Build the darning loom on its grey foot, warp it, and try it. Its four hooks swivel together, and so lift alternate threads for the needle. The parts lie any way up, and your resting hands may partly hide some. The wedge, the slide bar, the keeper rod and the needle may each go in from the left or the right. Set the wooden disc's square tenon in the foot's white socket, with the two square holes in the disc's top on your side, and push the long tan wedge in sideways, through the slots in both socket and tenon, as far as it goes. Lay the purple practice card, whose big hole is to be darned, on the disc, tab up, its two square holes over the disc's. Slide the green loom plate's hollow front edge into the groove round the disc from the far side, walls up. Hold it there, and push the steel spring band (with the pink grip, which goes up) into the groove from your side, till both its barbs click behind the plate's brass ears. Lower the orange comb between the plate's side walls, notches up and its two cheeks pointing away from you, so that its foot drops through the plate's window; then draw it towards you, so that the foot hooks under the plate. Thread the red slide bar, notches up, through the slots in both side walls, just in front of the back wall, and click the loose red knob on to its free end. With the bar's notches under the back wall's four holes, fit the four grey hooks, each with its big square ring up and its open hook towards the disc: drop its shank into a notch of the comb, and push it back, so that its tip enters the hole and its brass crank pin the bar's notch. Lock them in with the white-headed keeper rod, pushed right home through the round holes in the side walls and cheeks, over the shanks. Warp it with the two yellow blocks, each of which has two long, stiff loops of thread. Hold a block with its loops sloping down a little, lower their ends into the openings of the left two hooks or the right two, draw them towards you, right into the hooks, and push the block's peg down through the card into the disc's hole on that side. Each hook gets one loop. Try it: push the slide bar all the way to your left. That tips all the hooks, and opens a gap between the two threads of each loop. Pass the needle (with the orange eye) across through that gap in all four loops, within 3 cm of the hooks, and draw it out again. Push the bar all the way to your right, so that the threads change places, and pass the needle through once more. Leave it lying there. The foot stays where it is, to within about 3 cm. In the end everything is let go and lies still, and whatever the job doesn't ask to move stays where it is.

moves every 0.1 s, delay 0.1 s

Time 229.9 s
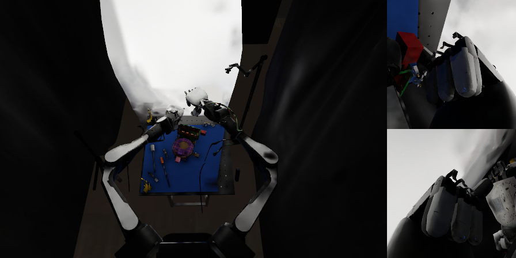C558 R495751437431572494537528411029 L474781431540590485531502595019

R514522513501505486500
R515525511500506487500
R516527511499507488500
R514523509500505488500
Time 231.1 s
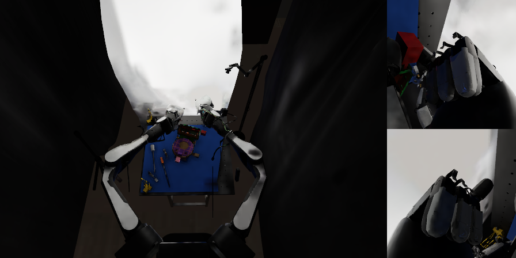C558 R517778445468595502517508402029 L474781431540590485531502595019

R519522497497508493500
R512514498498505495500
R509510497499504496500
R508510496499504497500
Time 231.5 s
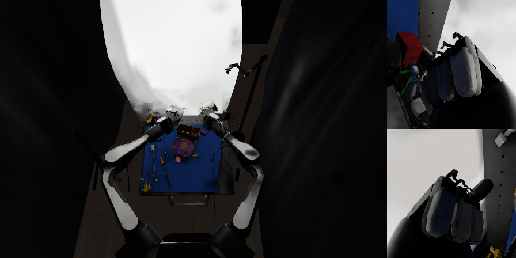C558 R523784444475597502509504400029 L474781431540590485531502595019

R509509496498504497500
R509509496498504497500
R507507498499503497500
R505507498499502498500
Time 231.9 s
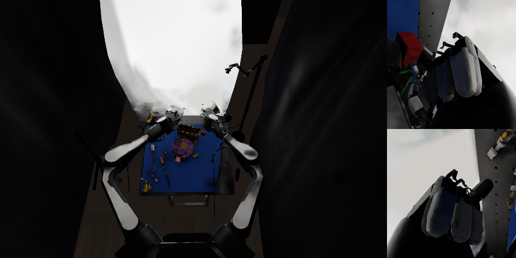C558 R526787442479598501504502400029 L474781431540590485531502595019

R504506498499502498500
R505505498499503498500
R505506498499503498500
R503504498
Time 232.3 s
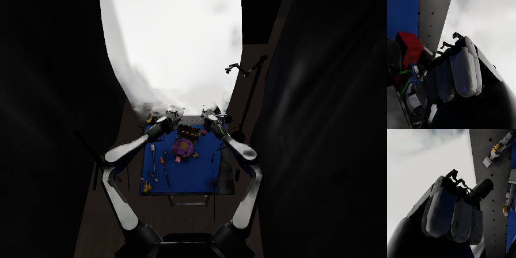C558 R528789442481598501500501400029 L474781431540590485531502595019

R501502499
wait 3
L502500500
L503500499
L504500499
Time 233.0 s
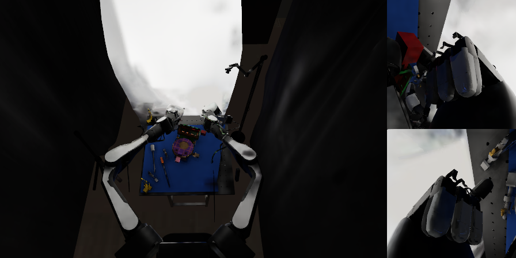C558 R529789441482598500500500400029 L474781431540590485530502595019

L505499498
L505499498
L505500498
L505500499
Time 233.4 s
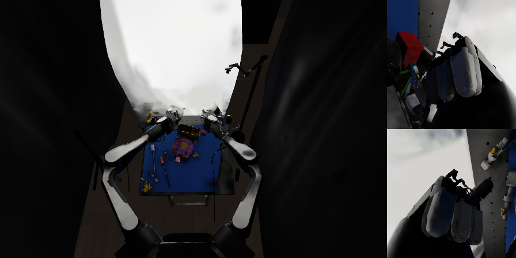C558 R529789442482598500500500400029 L474781431540591486530502595019

L505500499
L505500499
L504500499
L504500499
L504500499
L504500499
L504500499
L504500499
L503500499
L503500499
L503500499
L503500499
L503500499
L502500499
L502500499
L502500499
L502500499
L502500499
L502500499
L502500499
hold
L502500499
L503500499
L503500499
L503500499
L503500499
L502500499
L502501499
L503501499
L503500499
L503500499
L503500499
L503500499
L503500499
L502500499
L503501499
L503501499
L503500499
L503500499
L504500499
L504500499
L503500499
L503501499
L503500499
L504500499
L504500499
L503500499
L503500499
L503500499
L503501499
L503501499
L504500499
L504500499
L504500499
L503500499
L502500500500501499521
L500500500500501499521
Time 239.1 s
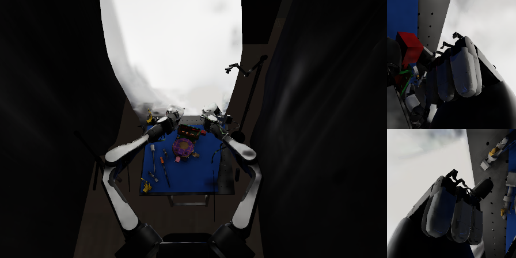C558 R529789442482598500500500400029 L474781431539591486530502595019

L501500500500501499516
L498501500500500501510
L497501501501500501507
L497500501501501501506
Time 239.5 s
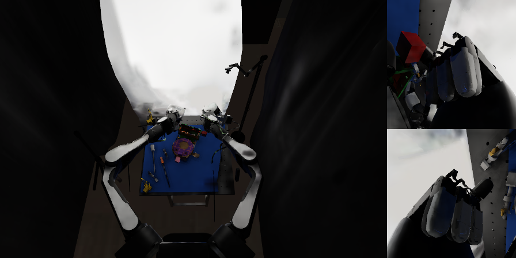C558 R529789442482598500500500400029 L475781430541590485530502596029

L497500501501501501505
L497500502501501501505
L497500502500500501505
L497500502500500501505
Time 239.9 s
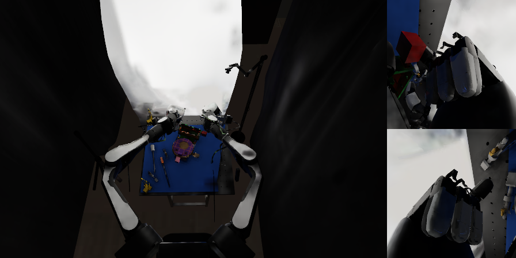C558 R529789442482598500500500400029 L475781430540590485531502595030

L497500502
L497500501
L497500501
L497500501
L498500501
R500508500 L497500502
R500515500 L496499504
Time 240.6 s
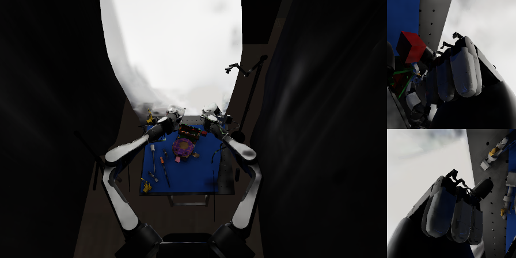C558 R529790442482598501499501400029 L475781430540590485531502595030

R500518499 L492497505
R498517499 L488496507
R498512500 L482493508
R498510500 L475491510
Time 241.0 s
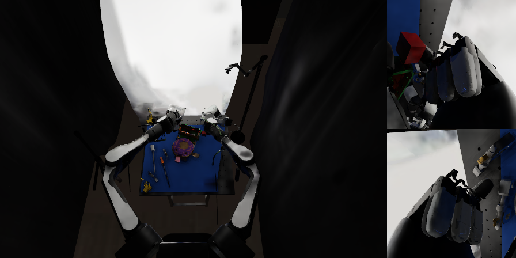C558 R529796441482598500499500400029 L475781430541589482533503594031

R499507500 L469489512502497502500
R499505500 L463490513502497502500
R499503500 L468494510501496503500
R499503499 L475496507500496502500
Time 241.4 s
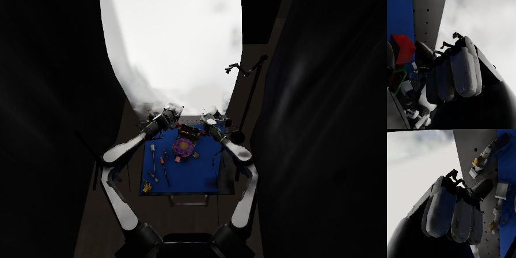C558 R529797442482598501499501400029 L470778433542589483534502594031

R499503499500500501473 L481498505500497503500
R500502499500500500473 L484498504501497503500
R501501499500500500486 L484498504501497503500
R500500500500500500492 L484499503501497503500
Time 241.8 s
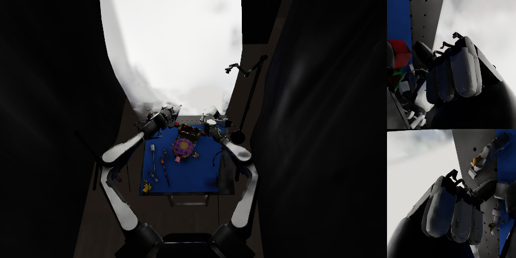C558 R529798442482598501500501400011 L469778434542589484533502594031

R500500500500500500492 L488499502
R500500500500500500492 L491499502
R501493500 L495500501
R501487500 L499499500
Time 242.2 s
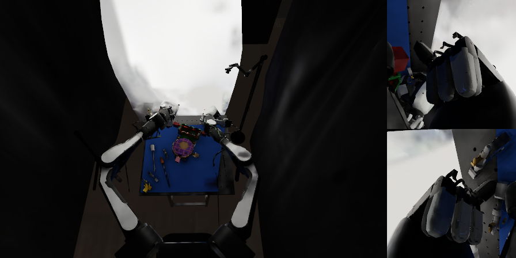C558 R529798442482598500500500400011 L467778434541590485531502595031

R501485500
R500488502
R501489502
R501489502
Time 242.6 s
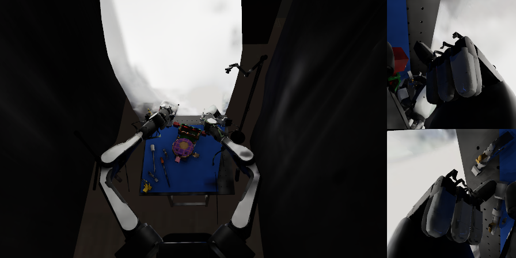C558 R529795441482598500500500400011 L466777434541590485531501595031

R500488502
R500488502
R500489501
R500490502
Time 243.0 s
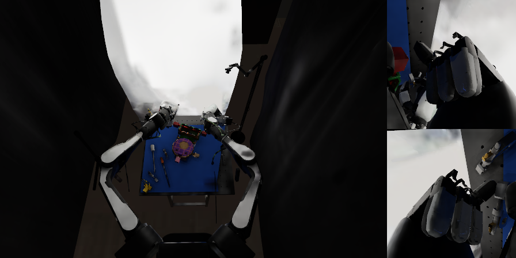C558 R529792441482598500500500400011 L466777434541590485531501595031

R500492502
R500495502
R500496501
R500497501
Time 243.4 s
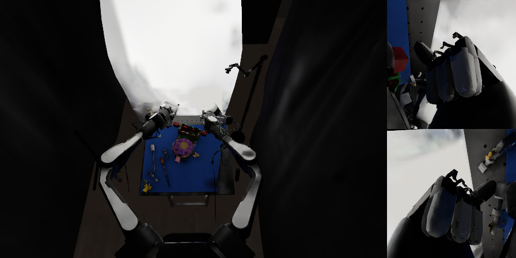C558 R529791441482598500500500400011 L466777434541590485531501595031

R500497501
R500497502
R500497501
R500498501
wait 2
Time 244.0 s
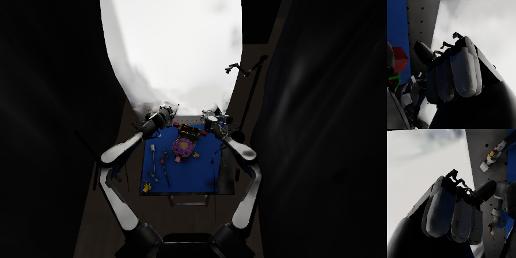C558 R529790441482598501500501400011 L466777434541590485531501595031

hold
L496506505500499494468
L492511510500497487468
L490513512501495484481
L490512512501494484500
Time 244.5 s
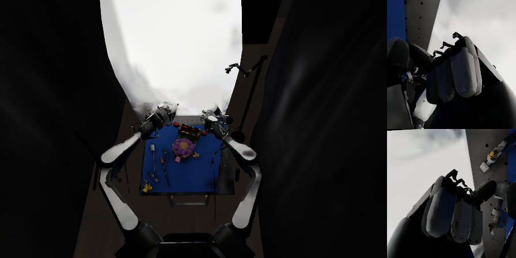C558 R529790441482598501500501400011 L466780437555583486528497596000

L495510509501495484500
L498508508502495483500
L499506506502497483500
L497505505502498484500
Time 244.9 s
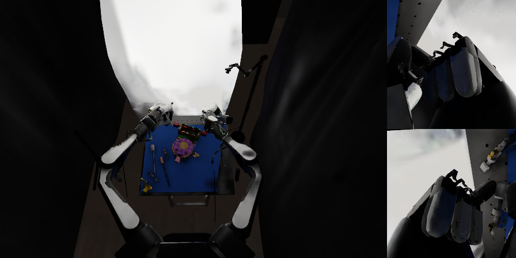C558 R529790441482598501500501400011 L466783440574567491520491597000

L497502504502497483500
L496501504502498484500
L496499502501499483500
L495499500501500484500
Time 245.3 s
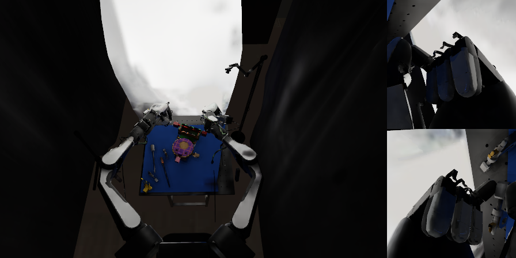C558 R529790441482598501500501400011 L466783440589544494514487598000

L495498497502500485500
L497496495501500484500
L502493492501501483500
L504492490501502484500
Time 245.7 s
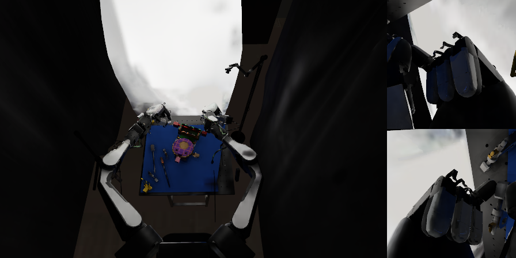C558 R529790441482598501500501400011 L466781438597522493510484598000

L503495493501502491500
L500499497
hold
hold
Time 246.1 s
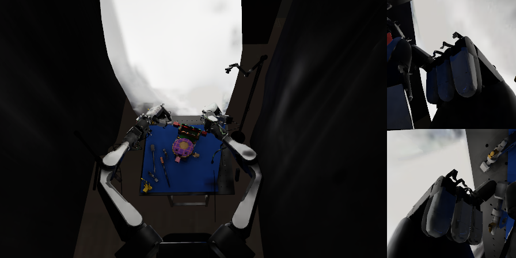C558 R529790441482598501500501400011 L467779437599515492511483598000

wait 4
L503500499
L507500498
L506500498
L506501498
